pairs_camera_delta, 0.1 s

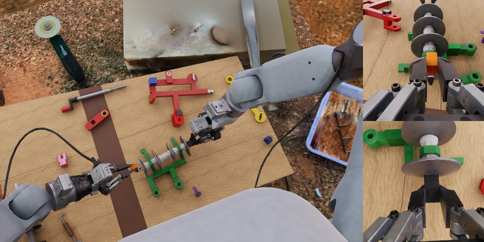R 35 67 1073, -47 50 73, -46 -84 28, 17. L -142 138 998, 77 -22 60, 46 84 -28, 13. Camera 1213, 0 -32 -95

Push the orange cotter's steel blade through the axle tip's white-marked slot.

R: grip=-17 | L: position x=+4 y=+0 z=+7 rotation rx=+0.3 ry=-0.7 rz=-0.2 grip=-13
